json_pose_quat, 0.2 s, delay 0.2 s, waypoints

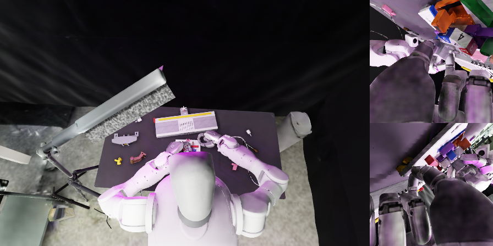R 429 -50 28, -14 66 -74, -98 -21 -1, 0, tips -36 -92 190, -38 -97 191, -26 -79 97, -5 -80 91, 14 -85 82. L 368 9 58, 8 -70 -71, 100 6 5, 18, tips -40 88 191, -40 115 192, -22 83 95, -3 85 90, 15 90 78. Camera 7 29 1301, 40 1 -91, 1 -100 -1
{"right": {"position": [0.429, -0.050, 0.028], "rotation": [0.230, -0.728, 0.583, 0.278], "gripper": 0.000, "thumb": [-0.036, -0.092, 0.190], "index": [-0.038, -0.097, 0.191], "middle": [-0.026, -0.079, 0.097], "ring": [-0.005, -0.080, 0.091], "little": [0.014, -0.085, 0.082]}, "left": {"position": [0.368, 0.009, 0.058], "rotation": [0.291, 0.640, 0.669, -0.241], "gripper": 0.018, "thumb": [-0.040, 0.088, 0.191], "index": [-0.040, 0.115, 0.192], "middle": [-0.022, 0.083, 0.095], "ring": [-0.003, 0.085, 0.090], "little": [0.015, 0.090, 0.078]}}

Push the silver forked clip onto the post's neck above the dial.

{"right": {"position": [0.429, -0.052, 0.025], "rotation": [0.226, -0.724, 0.588, 0.282], "thumb": [-0.036, -0.092, 0.191], "index": [-0.038, -0.096, 0.191]}, "left": {"position": [0.369, 0.009, 0.058], "rotation": [0.294, 0.641, 0.668, -0.238], "gripper": 0.037, "thumb": [-0.044, 0.080, 0.194], "index": [-0.043, 0.125, 0.194]}}
